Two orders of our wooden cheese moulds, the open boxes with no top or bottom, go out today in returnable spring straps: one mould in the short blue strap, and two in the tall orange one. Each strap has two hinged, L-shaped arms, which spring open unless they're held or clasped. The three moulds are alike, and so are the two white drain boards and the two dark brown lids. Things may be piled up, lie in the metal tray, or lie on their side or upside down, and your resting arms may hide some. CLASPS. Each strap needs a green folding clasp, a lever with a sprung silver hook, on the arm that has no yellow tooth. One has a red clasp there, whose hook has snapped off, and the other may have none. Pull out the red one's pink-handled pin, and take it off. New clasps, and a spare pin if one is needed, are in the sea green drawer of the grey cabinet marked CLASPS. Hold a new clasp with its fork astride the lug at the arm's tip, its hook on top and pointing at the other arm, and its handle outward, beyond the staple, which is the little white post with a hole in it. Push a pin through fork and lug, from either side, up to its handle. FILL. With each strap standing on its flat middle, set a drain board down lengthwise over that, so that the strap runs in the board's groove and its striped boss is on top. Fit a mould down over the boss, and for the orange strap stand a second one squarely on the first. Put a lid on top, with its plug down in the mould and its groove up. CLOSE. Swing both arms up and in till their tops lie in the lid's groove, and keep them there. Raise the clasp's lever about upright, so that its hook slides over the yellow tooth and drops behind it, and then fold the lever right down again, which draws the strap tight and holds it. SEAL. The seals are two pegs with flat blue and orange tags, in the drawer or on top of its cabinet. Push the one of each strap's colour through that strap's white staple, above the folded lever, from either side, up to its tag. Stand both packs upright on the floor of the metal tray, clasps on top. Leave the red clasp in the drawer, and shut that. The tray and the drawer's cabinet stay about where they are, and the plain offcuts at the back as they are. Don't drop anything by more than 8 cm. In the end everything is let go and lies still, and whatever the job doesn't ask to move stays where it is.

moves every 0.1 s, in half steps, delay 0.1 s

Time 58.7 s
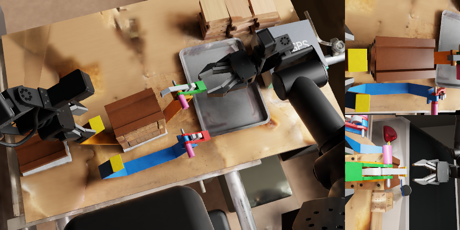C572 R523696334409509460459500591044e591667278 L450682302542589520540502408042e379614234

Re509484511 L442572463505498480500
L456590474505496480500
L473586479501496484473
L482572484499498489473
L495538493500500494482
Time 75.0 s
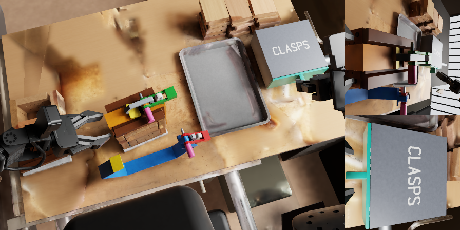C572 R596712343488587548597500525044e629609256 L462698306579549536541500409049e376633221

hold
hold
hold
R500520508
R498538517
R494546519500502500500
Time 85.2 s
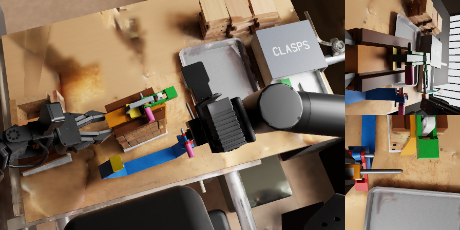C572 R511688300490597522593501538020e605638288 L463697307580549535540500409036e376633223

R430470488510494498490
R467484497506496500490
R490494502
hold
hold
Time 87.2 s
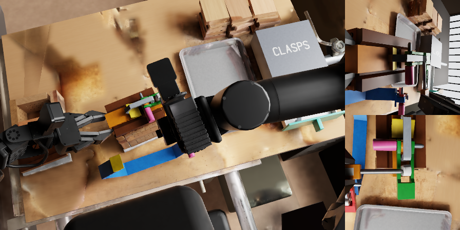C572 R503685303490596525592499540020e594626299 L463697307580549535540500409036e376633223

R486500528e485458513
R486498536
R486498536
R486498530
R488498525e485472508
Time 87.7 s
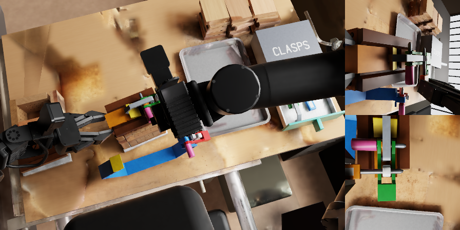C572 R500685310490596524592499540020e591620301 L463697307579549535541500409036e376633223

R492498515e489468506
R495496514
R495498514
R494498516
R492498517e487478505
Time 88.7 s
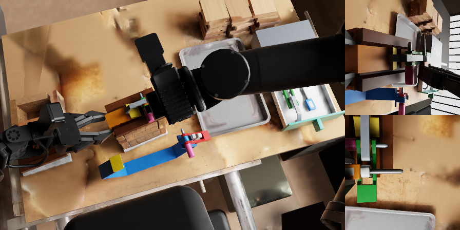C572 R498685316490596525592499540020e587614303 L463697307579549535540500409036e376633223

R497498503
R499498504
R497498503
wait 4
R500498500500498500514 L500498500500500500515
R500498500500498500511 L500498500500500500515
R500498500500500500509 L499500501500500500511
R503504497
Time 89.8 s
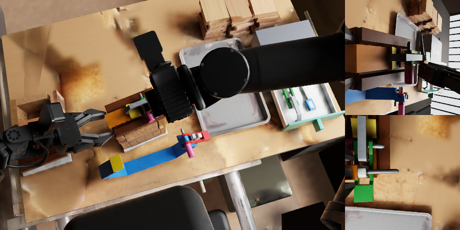C572 R497684316489596525592499540030e587613303 L464697307580549535540500408050e376633223

R503506497
R503504497
R503504497
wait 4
R501482496 L483488492
R504464490 L464478483
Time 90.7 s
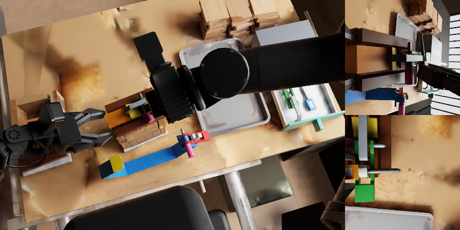C572 R498683315490597524592499540030e587612303 L461696306580549534540500408050e376632221

R500460494501490501500 L450484484498500509500
R494468497501482499500 L446498486495500514500
R487480502501470499500e486472504 L431512486491500527511
R480490504503458497500e478472507 L416526483486500536511
R483496506503452494526 L404528481484502542518
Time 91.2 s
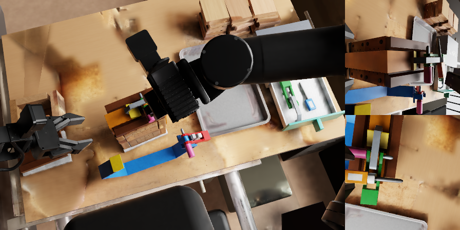C572 R496678314486597522580498560030e585608303 L446698302570565530539500408059e374627216

R479498505501448496526 L394532480481502548512
R478498507501448496540 L393530481483500549518
R478498507501448496528 L396530481484500547512
R475498507501446496519 L400530479482500543517
R475500504501446496506 L410528480482502541511
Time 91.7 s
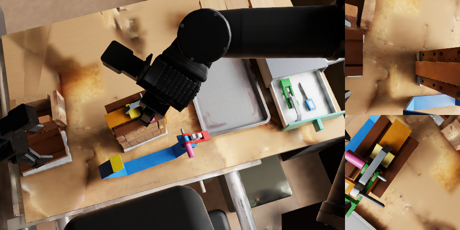C572 R492679314482597514542495591079e575607306 L419707296536592515539500408083e373623215

R473502500501448493500e447522514 L431522486487502532511
R472504499500448492500 L451516491491500522506
R467508497497448492500 L476510494495500512500
R466508496495448490500e446512505 L493504499
R463512490495450487523e449464500
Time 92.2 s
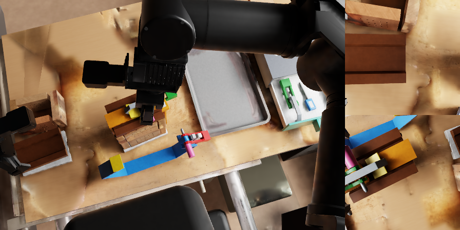C572 R486681315485599504497495600080e561610309 L408711294520598508538500408094e373621218

R467514497499442480523e444424493
R473520500502444477516e439420487
R480524501502446474500e436428485
R493528505505468483500
R500532506504490493500
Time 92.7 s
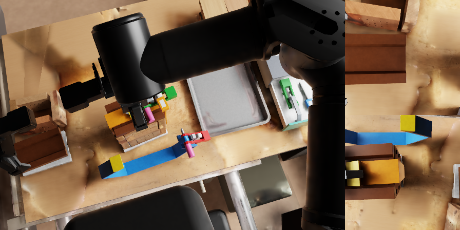C572 R480687315499600501460499592103e551601307 L408711294519598508538500407094e373621218

R500520503
R499508499
R496500502
R496498502
hold
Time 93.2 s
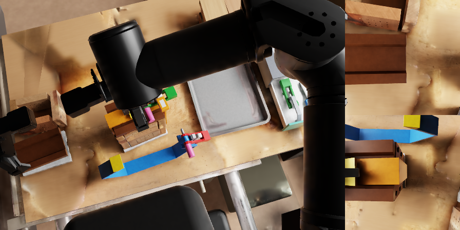C572 R480689315500600501459499591103e549602307 L408711294519598508538500407094e373621218

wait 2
R500520497
R500536497
R503542494496498499500
R503532497
R504526498
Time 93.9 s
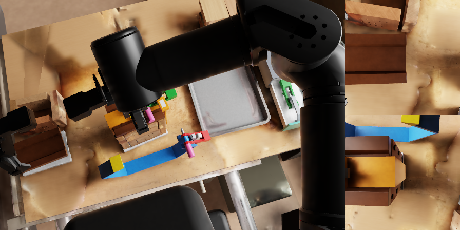C572 R480695314500600500459500591103e548605308 L408711294519598508538500407094e373621218

R501522499
R501520499
R501518499
R501518499
R500518497
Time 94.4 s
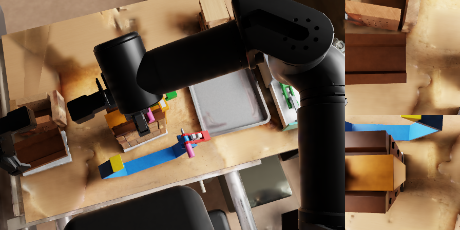C572 R480700314500600500459500591103e548608308 L408711294519598508538500407094e373621218

R500516500
R500510500500500500460
R501504499500500500460
R501502499500500500460
R501502499500500500460
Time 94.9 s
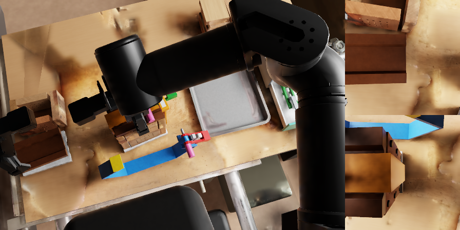C572 R480702314500600500459500591086e548609308 L408711294519598508538500407094e373621218

R501500499500500500460
R501500499500500500460
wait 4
R500488500
R500476500
R503462508
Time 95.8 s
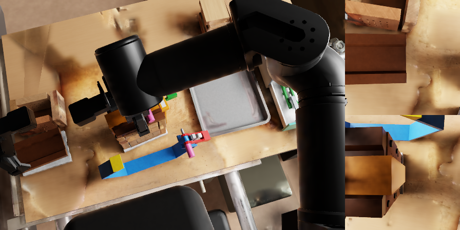C572 R481701313501600498459502591086e549608308 L408711294519598508538500407094e373621218

R504450517
R517454537506504503490
R532466554506506503490
R556474570504506501490
R567476577503508503490
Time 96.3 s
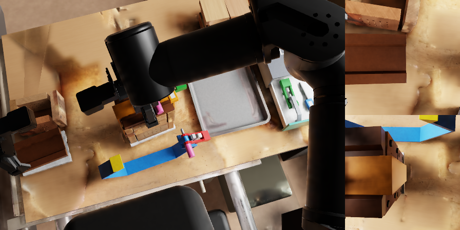C572 R491696322501600497461503592086e558603308 L408711294519598508538500407094e373621218

R572474584506508503490
R573474586506508503490
R573472586504508504490
R573472586506508503490
R576474586506508503490e559500486
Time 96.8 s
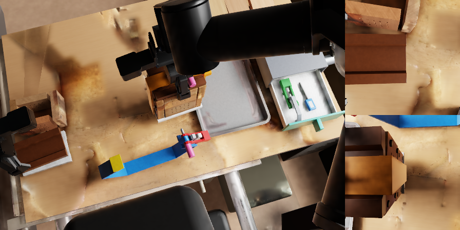C572 R511693340501600498466502594086e573601306 L408711294519598508538500407094e373621218

R575474584506508503490e556506486
R576478583504510504490
R576478580503508503490
R572476576504508501490
R564472575507506501490
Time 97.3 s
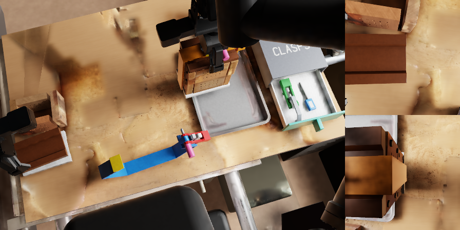C572 R530692355501600497472503596086e583602303 L408711294519598508538500407094e373621218

R542482557506504503490
R529492543506504503490
R510502525
R499508516
R494500513
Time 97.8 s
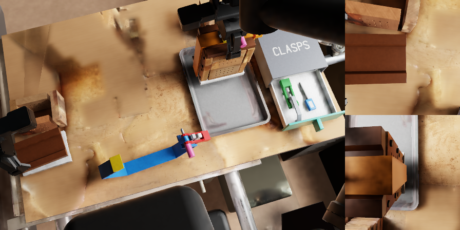C572 R538695361501600498474502597086e586604303 L408711294519598508538500407094e373621218

R494488513e501506501
R492482515e503504500
R491480513
R491480513
R491480513
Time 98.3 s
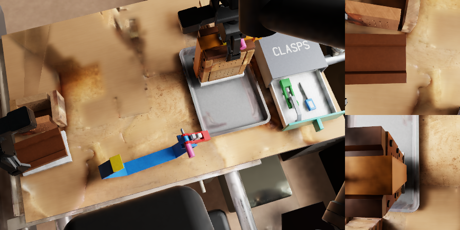C572 R537696361501600498474502597086e586606303 L408711294519598508538500407094e373621218

R494482513
R495488509
R499494504
hold
hold
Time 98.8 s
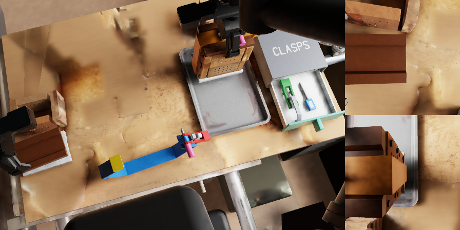C572 R537694363500600500474500597086e586606303 L408711294519598508538500407094e373621218

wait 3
R499512501
R500522503
R500528503
R501526499
R500522500
R499520499
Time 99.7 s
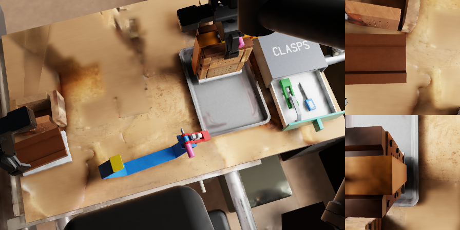C572 R537698364500600500474499597086e585607303 L408711294519598508538500407094e373621218

R499520499
R500520497
R500516497
R500510497
R500508497
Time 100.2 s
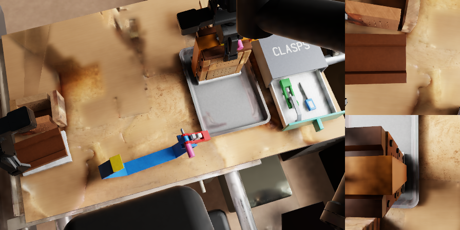C572 R536701364500600501474499597086e584609304 L408711294519598508538500407094e373621218

R500508497
R500508497
R500506497
R501506496
R501506496
R503504497
R503504497
R501504499
R501502499
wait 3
R501502499499502499518
R501502499499502499518
R500502500500500500516
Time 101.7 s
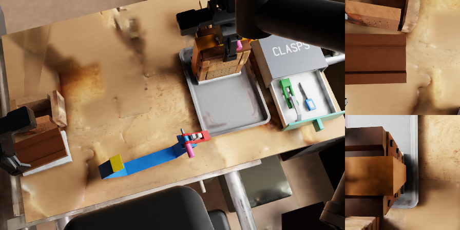C572 R536701364500600500474500597100e584609304 L408711294519598508538500407094e373621218

R501502499500500500506
hold
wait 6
L504522501
L507540501
L506534497
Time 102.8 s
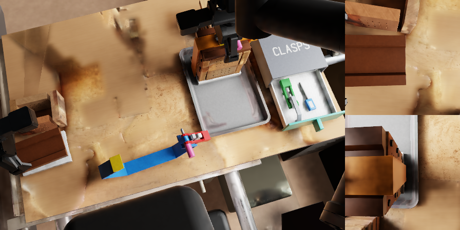C572 R536701364500600500474500597103e584609304 L409714295519598509538501407094e374622219

L506530497
L504528501
L506528500
L503520500
L503516500
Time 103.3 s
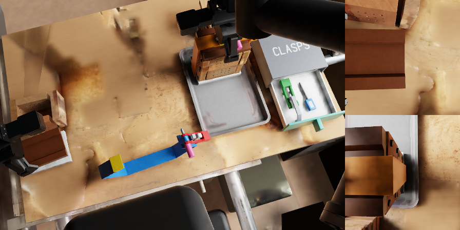C572 R536701364500600500474500597103e584609304 L410720295519598508538500407094e375625222

L503516500
L503516500
L503516500
L503516500
L504516498
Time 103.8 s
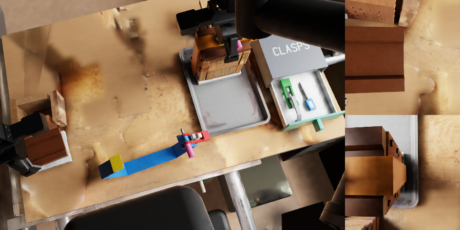C572 R536701364500600500474500597103e584609304 L410724295519598508538501407094e375626223

L501510499500500500460
L501504499500500500460
L500502500501498499460
L500502500501498499460
L499502499500500500460
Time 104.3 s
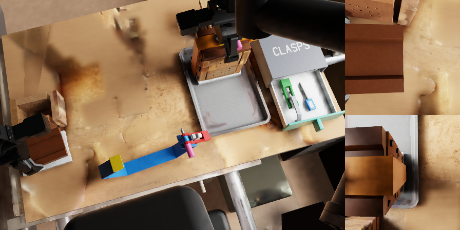C572 R536701364500600500474500597103e584609304 L410724295519598509538501408084e375626223

L499502499500500500460
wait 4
R500482500 L500486500
R500462500 L500472500
R499432504 L496450507
R499416504 L494434516500502500490
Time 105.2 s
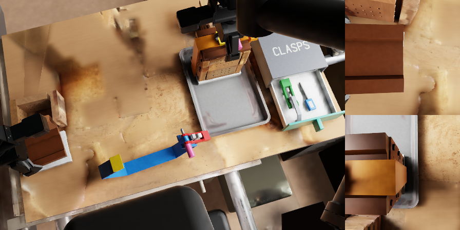C572 R537693363500600499474501597103e586605302 L410719294520598507538499407084e375624223

R500414497502500504500 L482428532503504500490
R501420490502498507500 L474428547504506501490
R505438477498498511492 L459446560503506503490
R506450467497498516492e552500472 L455462570501506501490
R498474452495498520485e558514469 L448478575501506501490
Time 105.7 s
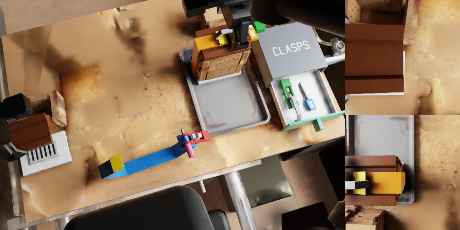C572 R538678358493600498473501596097e594601297 L403708304520598506533499406084e376621226

R485492443495498523490 L447484579501508501490
R476518419491496527487 L456494563
R474532404489494533492 L468500547
R481554393489494533488 L486510525500502500490
R485566395489496530492 L496514513
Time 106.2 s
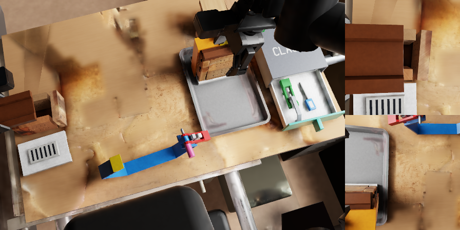C572 R532683338468594491470499595079e609608288 L393708317519598506530500405084e379621235

R491574391487496529481 L502510504
R494578394489496527484e548558444 L502502504
R495576398488498525478e540552447 L502496504
R494572403488498525485 L502496504
R496554427491496519486 L502496504
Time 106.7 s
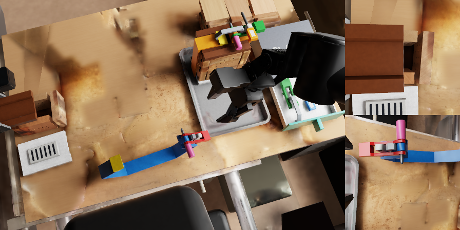C572 R529701313446582482467498594050e620619276 L393709318519598505530499404084e380622236

R500542446492498512492 L502494504
R500520476497500506500 L500496503
R502508491 L500496503
hold
hold
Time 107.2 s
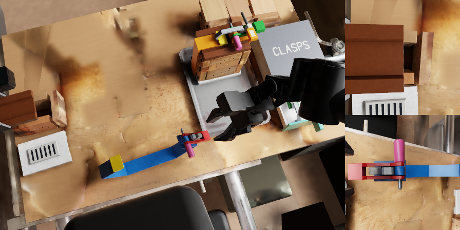C572 R529706307442579480466500594042e622622273 L393709318519598506529500404084e380622237

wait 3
L520502508
L539506514500504500490
L553508516500506500490
L547508513
L534506510499504499490
L524512506
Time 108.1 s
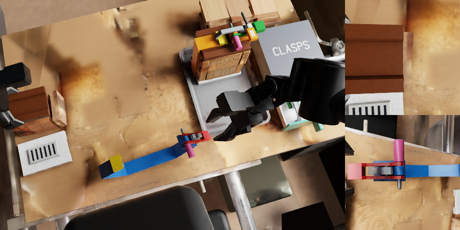C572 R529706307442579480466500594042e622622273 L403710322519598505526500404084e382622241

L516518503
L511520502
L506512500
L503512500
L501514499
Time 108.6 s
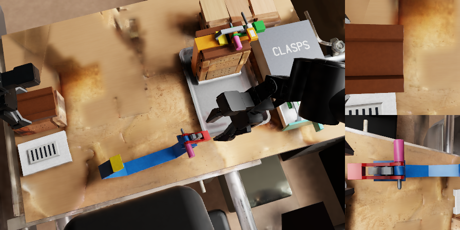C572 R529706307442579480466500594042e622622273 L405713322519598505526500403084e384624243

L501516499
L501516499
L501518499
L500512497500500500514
L500508497500500500511
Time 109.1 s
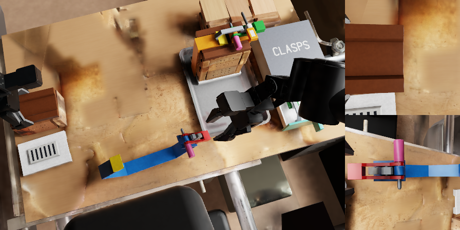C572 R529706307442579480466500594042e622622273 L405716323519598505526500403088e384625243

L500504497500500500510
L500504497
L500504497
L500504497
L500502497
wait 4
L496482499
L491462498
